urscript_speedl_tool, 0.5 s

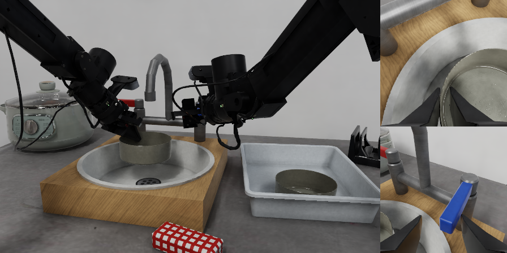R 16 165 719, -37 30 88, 92 -1 38, 40. L -130 220 721, 46 75 47, 71 0 -70, 9. Camera 311, 0 26 97, 100 0 0

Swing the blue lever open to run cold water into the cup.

speedl(in_tool([0.002, 0.017, 0.007, -0.02, 0.01, -0.01]), a=5) # right
rq_move(138) # right
speedl(in_tool([0.000, 0.000, 0.000, 0.00, 0.00, 0.00]), a=5) # left
rq_move(255) # left
